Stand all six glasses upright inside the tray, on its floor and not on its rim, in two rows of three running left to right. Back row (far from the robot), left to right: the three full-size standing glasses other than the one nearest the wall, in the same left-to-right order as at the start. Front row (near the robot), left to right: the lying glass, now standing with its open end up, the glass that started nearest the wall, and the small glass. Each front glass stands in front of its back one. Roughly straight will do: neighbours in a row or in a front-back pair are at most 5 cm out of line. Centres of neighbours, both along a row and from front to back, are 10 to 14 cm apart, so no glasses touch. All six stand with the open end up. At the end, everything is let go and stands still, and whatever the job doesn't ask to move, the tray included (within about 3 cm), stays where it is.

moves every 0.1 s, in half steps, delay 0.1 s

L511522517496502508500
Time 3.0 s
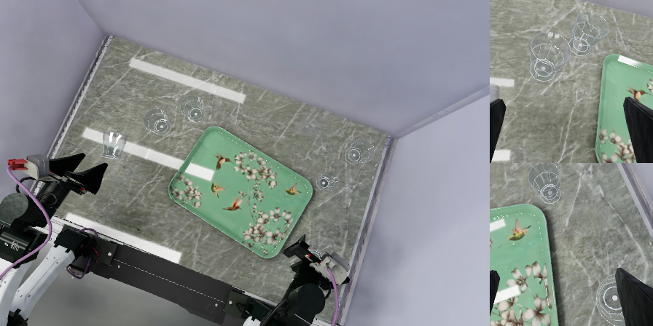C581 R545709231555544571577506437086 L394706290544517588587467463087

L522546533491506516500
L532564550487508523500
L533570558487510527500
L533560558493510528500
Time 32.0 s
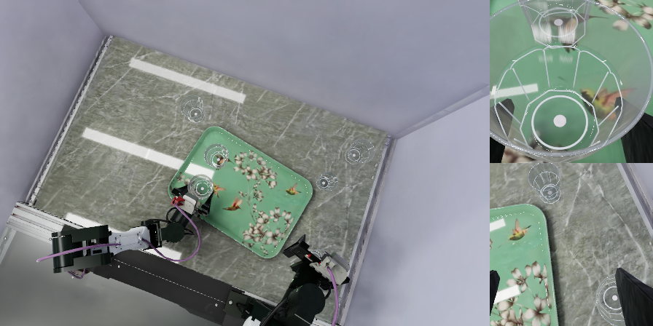C581 R545709231555544571577506437086 L461767276549517585587499450074

L498504502504498492490
L496504502504498492490
L496502504504498492490
L496498504504498492490
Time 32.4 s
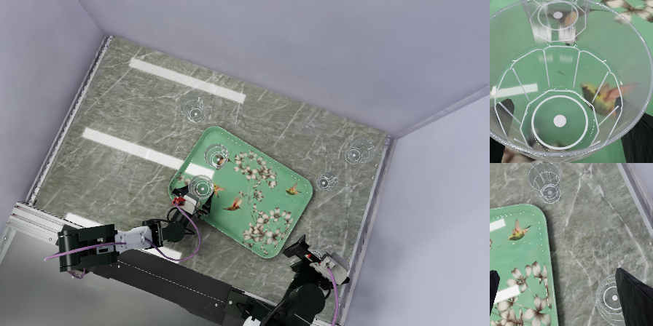C581 R545709231555544571577506437086 L461768276549517585587499450074

L494496502504498494490
L494496502
L494496502
L494496502
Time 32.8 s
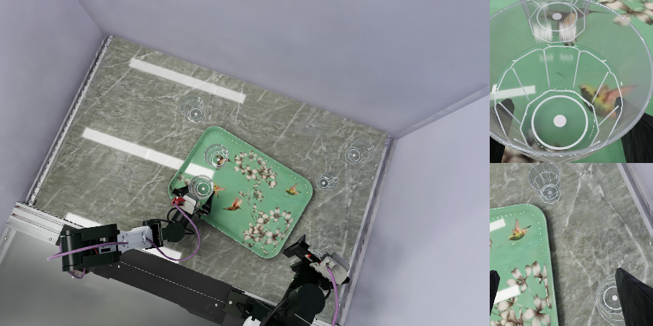C581 R545709231555544571577506437086 L462769276549515586587498450074

L494496502
L496496502
L498496500
hold
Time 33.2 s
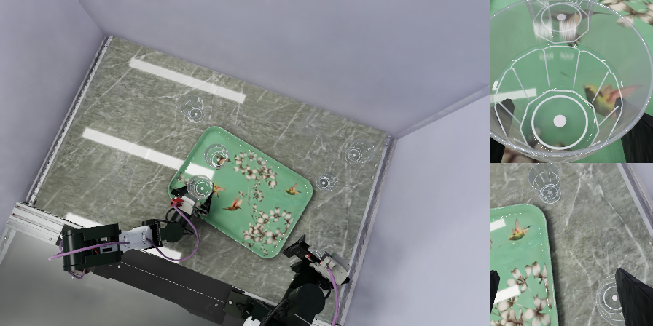C581 R545709231555544571577506437086 L461769276549514586587498451074

hold
hold
hold
hold
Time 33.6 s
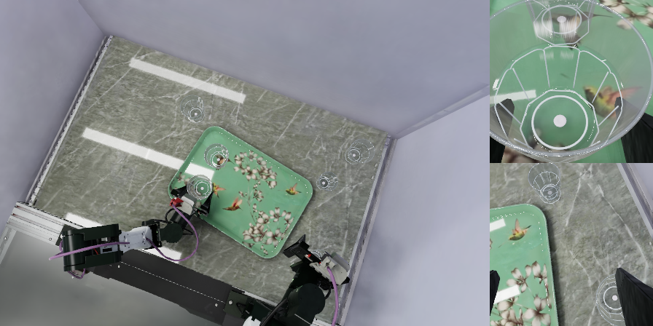C581 R545709231555544571577506437086 L461768276549513586587497451074

L502500500498500500514
L502500500498500500514
L502500500498500500513
hold
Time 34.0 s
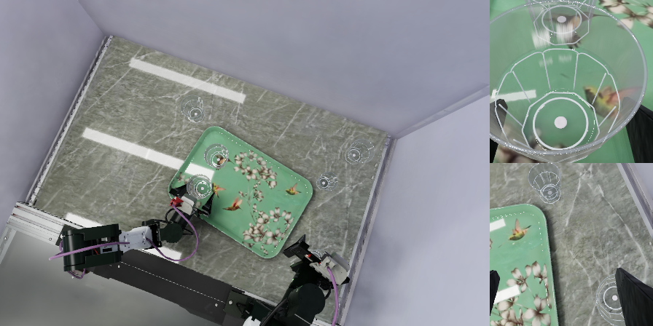C581 R545709231555544571577506437086 L461768276549513586587497451086

hold
hold
hold
L496494490
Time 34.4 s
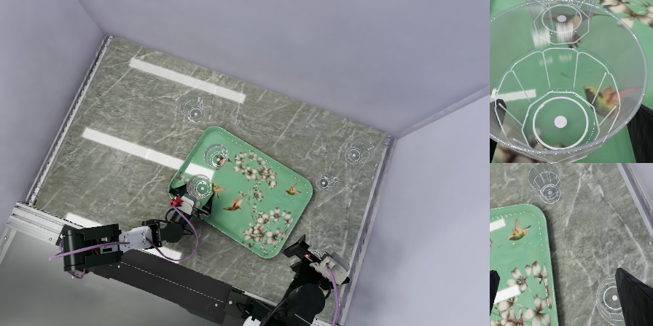C581 R545709231555544571577506437086 L461768276549514586587497451086

L491488480
L485478471
L478472465
L472470467
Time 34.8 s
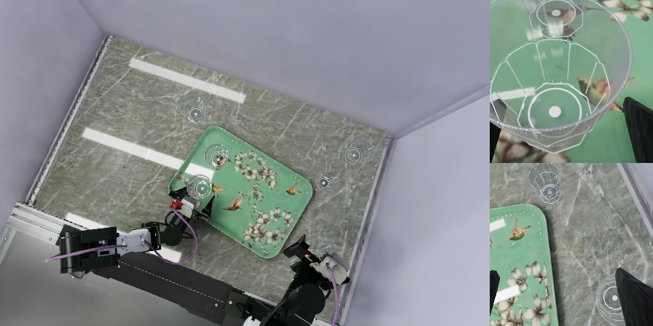C581 R545709231555544571577506437086 L460767273550514585587497450086

L468472466
L466466466
L462458464
L461428472496498506500
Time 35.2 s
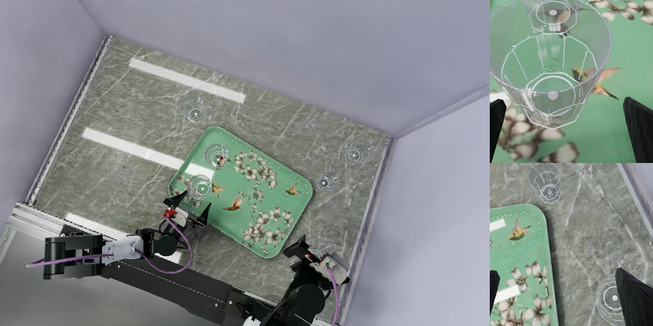C581 R545709231555544571577506437086 L458762266551513585586496449087

L461404480491500512500
L461420520489500517500
L467450556489502521500
L474490581489504527500
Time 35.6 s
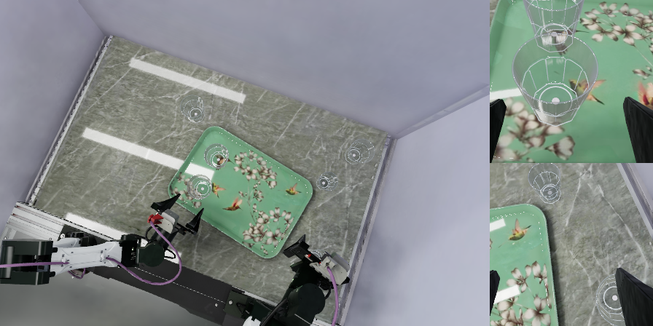C581 R545709231555544571577506437086 L454744264552514584585491449087

L481520561491506528500
L491516556489512521500
L501502558489516515500
L498492582489514511500
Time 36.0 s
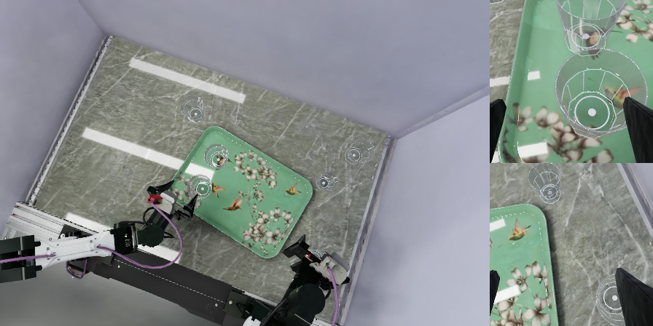C581 R545709231555544571577506437086 L449747275549525584587498450087

L501488566492512508500
L505488560492516508500
L509490561492518508500
L504488582492516508500
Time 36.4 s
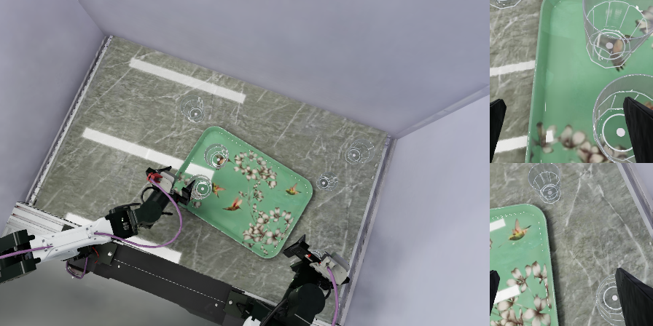C581 R545709231555544571577506437086 L447747286549532581586499449087

L505492566494514508500
L507504564492516510500
L507510564489518513500
L502508584489516513500
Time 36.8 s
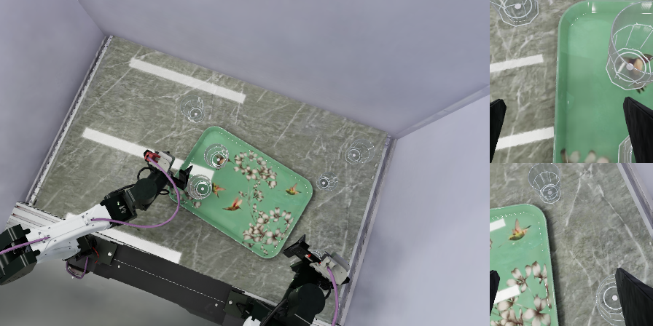C581 R545709231555544571577506437086 L445745298550536579585498447087

L501502568494514510500
L503504564494514510500
L503508566491516512500
L502504582489516511500
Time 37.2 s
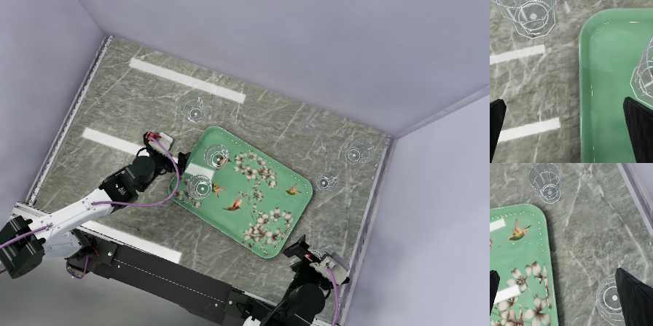C581 R545709231555544571577506437086 L444746309550542576584499446087

L498502572492512510500
L497504558494514508500
L502508544494514508500
L504506544496514508500
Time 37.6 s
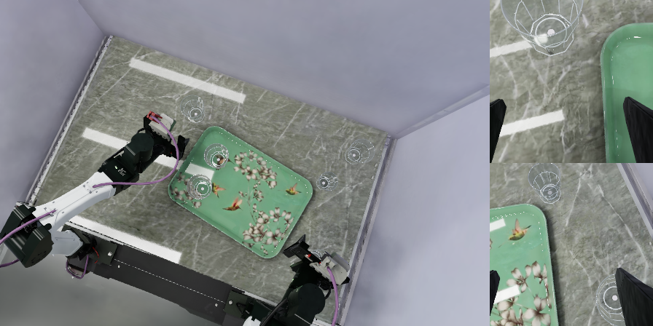C581 R545709231555544571577506437086 L442746320549548573583499444087

L502504544496510506500
L500500538498510504500
L502500532498510504500
L501500530498508504500
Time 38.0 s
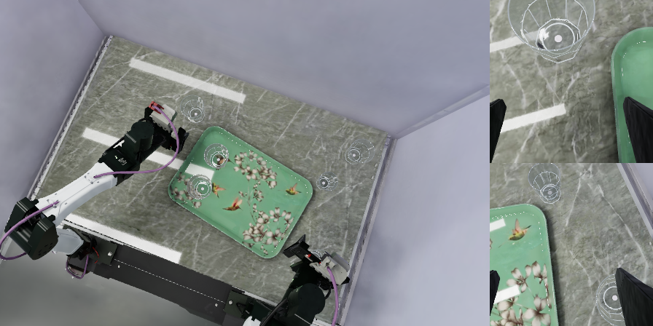C581 R545709231555544571577506437086 L442747325550551570581500442087

L503500530500508502500
L501500530500508502500
L501502530500508502500
L501500526500506502500
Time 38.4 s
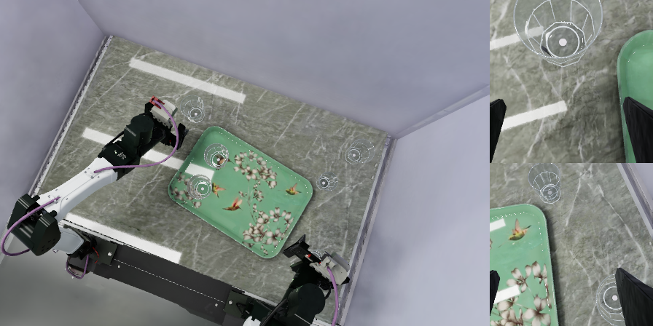C581 R545709231555544571577506437086 L442747328550553568581499441087

L503496520502506502500
L503496514
L505496514502506500500
L505496514
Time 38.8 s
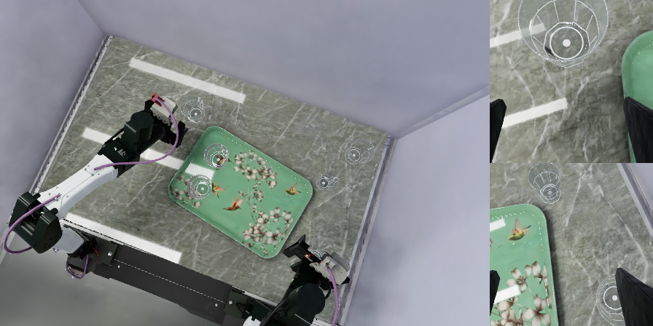C581 R545709231555544571577506437086 L441747329550554567580500441087

L505496514
L503496514
L502498508
L502496506
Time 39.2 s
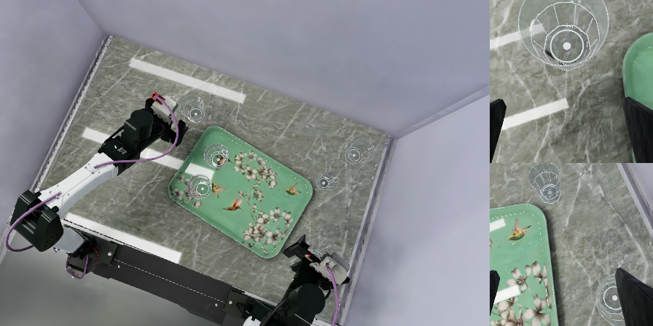C581 R545709231555544571577506437086 L442747330551554567579500439087

L502496502
L502496502
L502496502
L502496502
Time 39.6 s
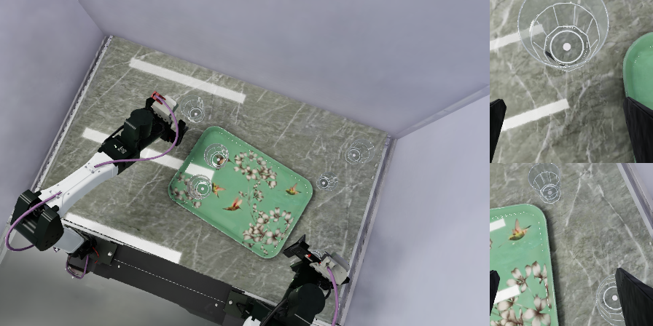C581 R545709231555544571577506437086 L442747330552554566579500438087

L502496502
L502496502
L502496502
hold
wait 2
